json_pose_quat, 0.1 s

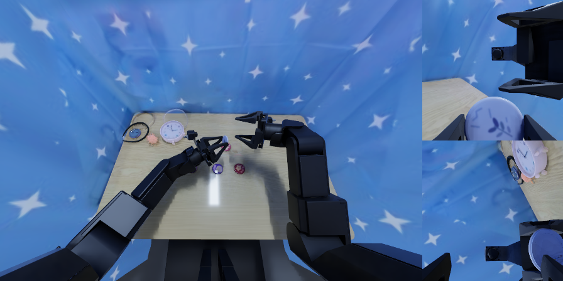R 495 -76 222, 34 90 -28, -49 -8 -87, 67. L 467 -23 171, 43 -88 20, -83 -30 46, 44. Base. Camera 218 27 613, 50 -1 -87, -1 -100 1
{"right": {"position": [0.495, -0.076, 0.222], "rotation": [0.601, -0.735, 0.314, 0.022], "gripper": 0.067}, "left": {"position": [0.467, -0.023, 0.171], "rotation": [0.558, 0.602, -0.193, 0.538], "gripper": 0.044}, "base": [0.000, 0.000, 0.000]}

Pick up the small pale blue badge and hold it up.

{"right": {"position": [0.492, -0.078, 0.222]}, "left": {"position": [0.482, -0.024, 0.178], "rotation": [0.580, 0.577, -0.175, 0.549], "gripper": 0.000}}
